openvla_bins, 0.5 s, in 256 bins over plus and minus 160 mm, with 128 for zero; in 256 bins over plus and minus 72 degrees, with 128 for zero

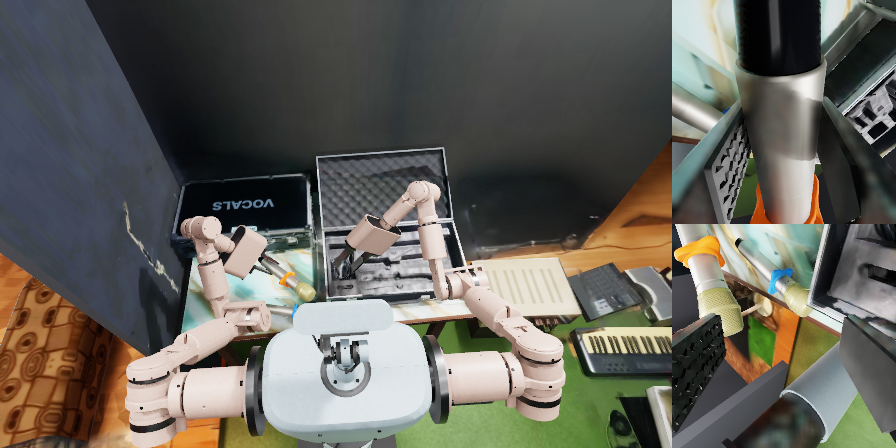R 34 126 1281, -60 67 44, 73 24 64, 64. L -213 142 1353, 56 40 72, 54 -84 4, 32. Camera 1347, -3 -56 -83

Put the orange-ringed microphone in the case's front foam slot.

119 128 127 127 126 129 194 230 122 112 154 167 157 0
